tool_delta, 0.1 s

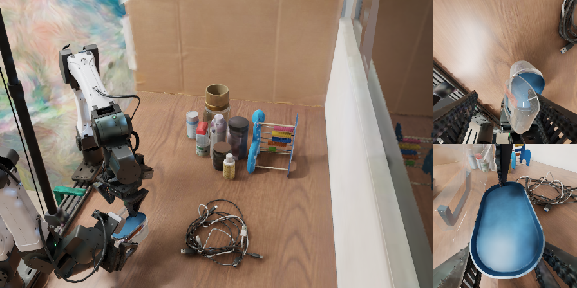R -237 856 738, 51 46 73, 82 1 -57, 56. L -244 786 802, -2 100 -7, 81 -3 -59, 77. Camera 914, 0 59 81, 100 0 0

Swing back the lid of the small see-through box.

R502501499500501500490 L488483493502495498499
